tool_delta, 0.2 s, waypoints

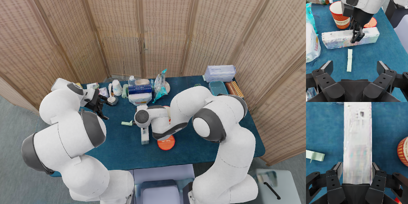R -63 1085 517, -2 94 34, 100 0 7, 54. L -266 928 520, 67 74 -7, -10 0 -100, 85. Camera 1141, 0 84 54, 100 0 0

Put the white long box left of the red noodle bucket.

R504499490500501500512 L500500500500500500500
